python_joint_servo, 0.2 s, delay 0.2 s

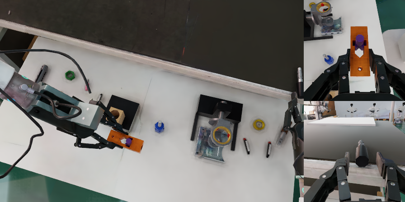R joints 29 -38 -47 69 68 -43 -100, 585 -388 249, 100 8 1, 8 -100 0, 47. L joints -127 39 111 -62 31 86 6, 341 110 303, -9 -71 -69, -99 13 -1, 32. Camera 232 5 931, 34 7 -94, 20 -98 0
right.servo_j([0.500, -0.671, -0.812, 1.206, 1.182, -0.753, -1.743])
right.gripper.move(0.047)
left.servo_j([-2.224, 0.689, 1.944, -1.075, 0.542, 1.505, 0.103])
left.gripper.move(0.032)

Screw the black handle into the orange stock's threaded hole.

right.servo_j([0.542, -0.688, -0.828, 1.170, 1.164, -0.735, -1.722])
left.gripper.move(0.000)
